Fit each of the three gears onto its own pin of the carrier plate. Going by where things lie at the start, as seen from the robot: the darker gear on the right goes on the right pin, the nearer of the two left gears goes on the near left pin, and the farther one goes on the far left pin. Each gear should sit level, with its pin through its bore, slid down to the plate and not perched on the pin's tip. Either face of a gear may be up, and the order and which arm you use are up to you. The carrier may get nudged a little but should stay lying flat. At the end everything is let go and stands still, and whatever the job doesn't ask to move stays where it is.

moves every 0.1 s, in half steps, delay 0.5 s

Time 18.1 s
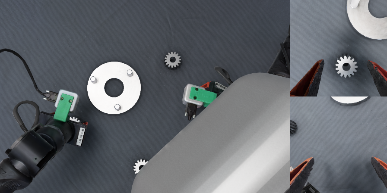C581 R533715278446584499524516596090 L458721273509593535596501473068

L500504497500500500460
L501502499500500500460
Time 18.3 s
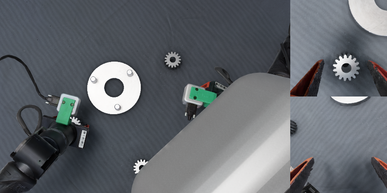C581 R533715278446584499524516596090 L458724272508593535597501474068

L500502497500500500460
L500502500500500500460
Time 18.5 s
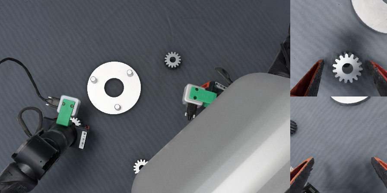C581 R533715278446584499524516596090 L458725271508594534597501475067

L500502500500500500460
R492496520503494497500 L501488499
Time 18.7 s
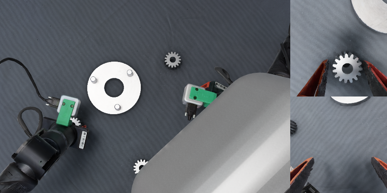C581 R533715278446584499524516596090 L458725271508594534597501475047

R483492542505488491500 L501476499
R471490569511484491491 L503456506500504500490
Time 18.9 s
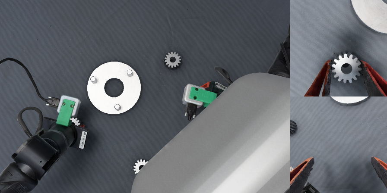C581 R533715278446584499524516596090 L458725271508594534597501475042

R467492579511484491491 L502440515503506500490
R470494582512486490495 L497434521504508501490
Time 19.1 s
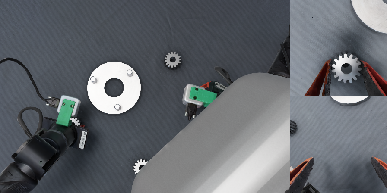C581 R533715278446584499524516596090 L458725271508594534597501475042

R470500582512484490489 L506448541503512503490
R470506579510484490489 L516462562503514503490
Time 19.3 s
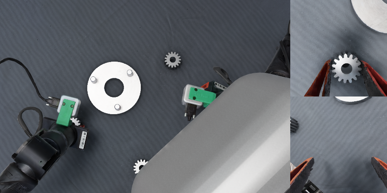C581 R532714279448585497521516597090 L458725271508594534597500475042

R470508582511486488494 L530470577503516500490
R482504554507494493500 L526476554503510500490
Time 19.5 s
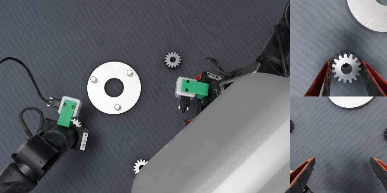C581 R530713285451587495514513598084 L459722271509594533597499474042

R483506542505494494494 L523482554503510500490
R486512539504490493494 L522490556503512500490
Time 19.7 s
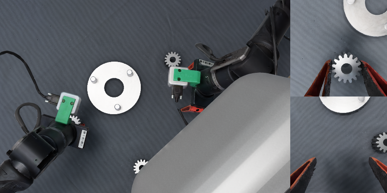C581 R526713293456590495506508599077 L459716272510594532596500471042

R482512546505492494500 L521490560503510500490
R484508535504492496500 L526488551503510500490
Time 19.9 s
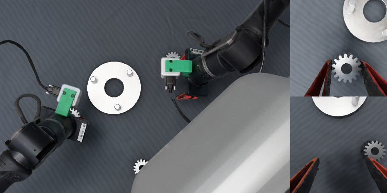C581 R524714301461592495500505600072 L461715279512594532594500466042

R488506522503496497500 L520488537503508500490
R492502509 L515492531
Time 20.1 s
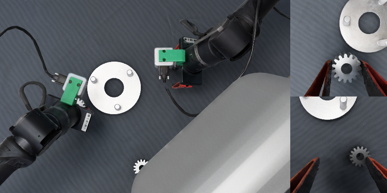C581 R523715304463593495497504600069 L463714282513594531593499464042

R496500502 L511496526
L509496525
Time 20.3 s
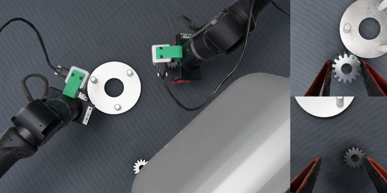C581 R521716309465594496494502600067 L464714287513594531592500461042

L511498521503504500490
L511498521
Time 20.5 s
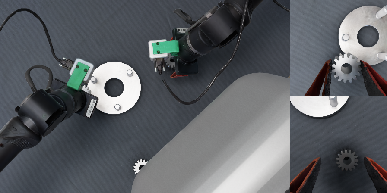C581 R520717311466594497493501600067 L466714290514594531591500459042

L511500518
L511498521501504499490
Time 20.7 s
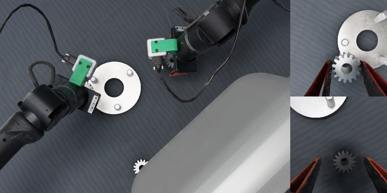C581 R520717312466594497493501600067 L467715293514594531591500459042

L509498517
L508494512
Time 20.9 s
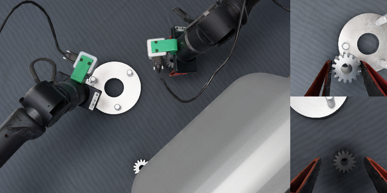C581 R520717312466594497493501600067 L467715294514594531591500458042

L506492505
L504492504
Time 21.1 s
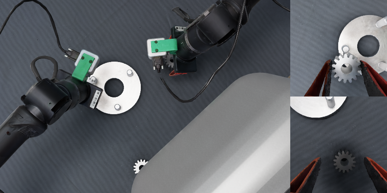C581 R520717312466594497492501600067 L468716295514594531591500458042

L503492506
L503494506
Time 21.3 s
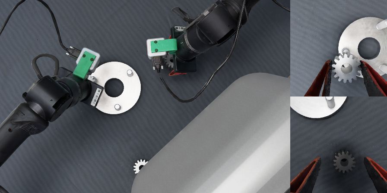C581 R520717312466594497492501600067 L468716297515594531590500457042

L503492506
L500494506
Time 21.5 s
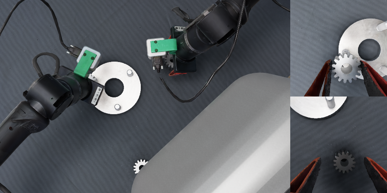C581 R520717312466594497492501600067 L468716297515594531590500457042

L497496503
hold
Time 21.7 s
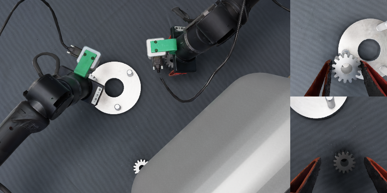C581 R520717312466594497492501600067 L468716297515594531590500457042

hold
hold
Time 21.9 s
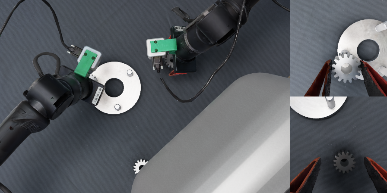C581 R520717312466594497492501600067 L469716297515594531590500456042

R503502500 L504502504
R506504503500498500500 L509504508
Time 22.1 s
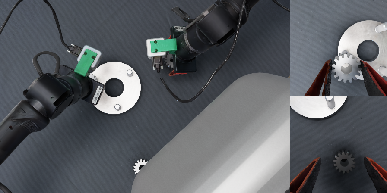C581 R520717312466594497492501600067 L469716298515594532590500456042

R507508504 L513504509
R507508507 L512504508
R512510508501498499500 L506508503
R513512507 L501512499
R513512507500500500500 L500512497
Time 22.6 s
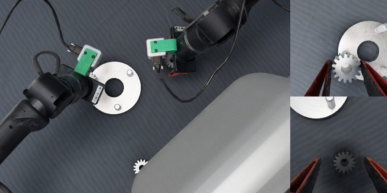C581 R520717312466594497491501600067 L469716298515594532590500456042

R509514505 L501512499
R507516507 L501514499
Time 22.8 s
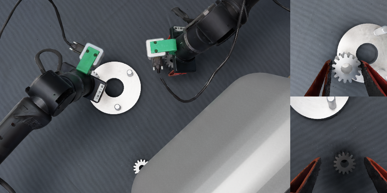C581 R520717312466594496491501600067 L470715299516593532589500455042

R507512504 L501510499
R506510503 L501514499
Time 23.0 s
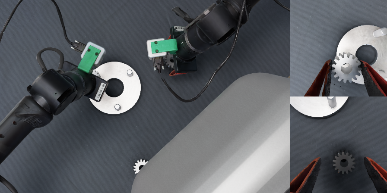C581 R520718312466594496489500599067 L470716299516593532590500456042

R503512503 L500518500
R503514503 L499518501
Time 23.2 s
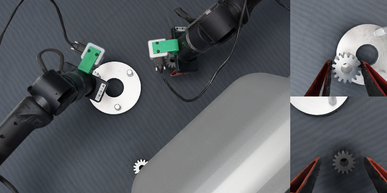C581 R521719312465594496489500599067 L470717299516594532590500456042

R504514501 L500520497
R504514501 L500520497
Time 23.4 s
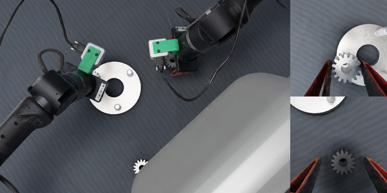C581 R521720312466594496489501599067 L470717299515593532590500456042

R503514500 L501520499
R503514500 L501520499
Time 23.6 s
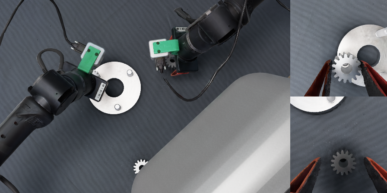C581 R521721313465594496489500599067 L470717300516593532590500456042

R503514497 L501520501
R503512497 L501516501
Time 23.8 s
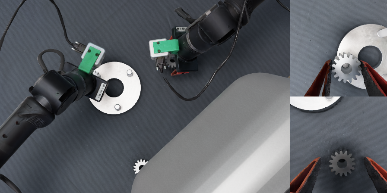C581 R521722313466594496489500599067 L470720300516593532590500456042

R501508499 L501510501
R501504499 L501506499
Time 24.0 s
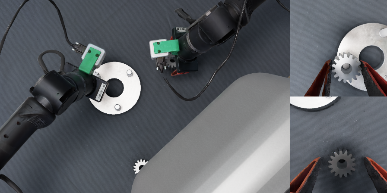C581 R521723313466594496489500599067 L470721300516593532590500456042

L501504499
L500504500
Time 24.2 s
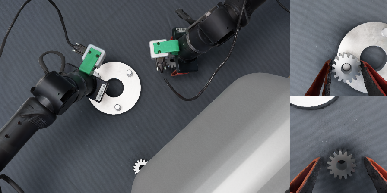C581 R521725313466594496489500599067 L470723300516594532590500456042

L500504500
hold
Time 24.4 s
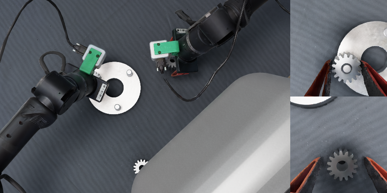C581 R521725313466594496489500599067 L470723300516594532590500456042

hold
hold
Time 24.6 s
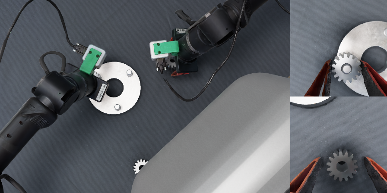C581 R522726313466594496489500599066 L470723300516594532590500456042

R500500500500500500460 L500502500499500501524
R500500500500500500460 L500500500500500500524
R500500500500500500460 L500500500500500500520
R500500500500500500460 L498502496
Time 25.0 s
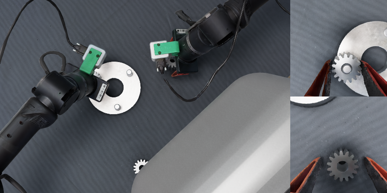C581 R522726313466594496489500599066 L470723300516594532590500456042

R500500500500500500460 L498502496
R500500500500500500460
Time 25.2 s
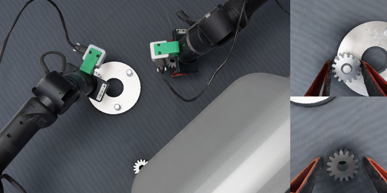C581 R522726313466594496489500599052 L470723301515594532590501456045

hold
L501480499
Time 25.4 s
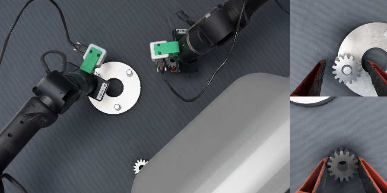C581 R522726313466594496489500599042 L470723301515593532590501456063

L501460499
R500490500 L512450478500502500500
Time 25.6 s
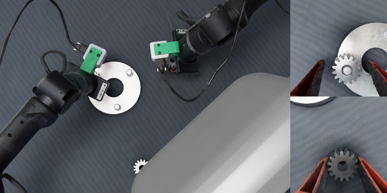C581 R522726313466594496489500599042 L470723301515593533590501456065

R500482500 L518452457501504501500
R501480501 L519466450501506501500
R493464499 L518484446500508503500
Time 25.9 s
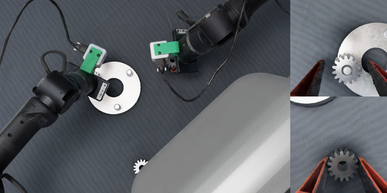C581 R522726313466594496489500599042 L471723300515594532590500456065

R490452502 L523498440499508501500
R489444503 L531504431500510500500
